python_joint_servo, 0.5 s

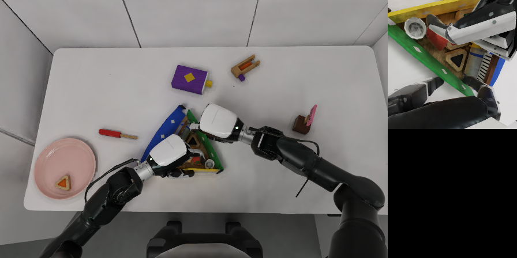R joints -33 -33 57 1 -44 -13 -2, 401 -11 51, 11 34 -94, 28 89 35, 31, tips -12 126 171, -9 180 168, -14 119 104, -35 126 109, -55 129 107. L joints -8 30 -38 -20 33 -5 -21, 295 6 54, -20 -57 -79, 64 -69 34, 31, tips 3 123 175, 1 177 171, 10 120 106, 31 124 110, 49 127 105. Camera 150 -7 849, 32 2 -95, -2 -100 -3
right.servo_j([-0.573, -0.573, 0.998, 0.022, -0.765, -0.225, -0.039])
right.gripper.move(0.031)
right.move_thumb(-0.012, 0.126, 0.171)
right.move_index(-0.009, 0.180, 0.168)
right.move_middle(-0.014, 0.119, 0.104)
right.move_ring(-0.035, 0.126, 0.109)
right.move_little(-0.055, 0.129, 0.107)
left.servo_j([-0.140, 0.520, -0.655, -0.351, 0.576, -0.079, -0.365])
left.gripper.move(0.031)
left.move_thumb(0.003, 0.123, 0.175)
left.move_index(0.001, 0.177, 0.171)
left.move_middle(0.010, 0.120, 0.106)
left.move_ring(0.031, 0.124, 0.110)
left.move_little(0.049, 0.127, 0.105)

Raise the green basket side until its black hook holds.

right.servo_j([-0.599, -0.574, 1.066, -0.018, -0.750, -0.146, -0.041])
right.gripper.move(0.027)
right.move_index(-0.009, 0.181, 0.168)
left.gripper.move(0.028)
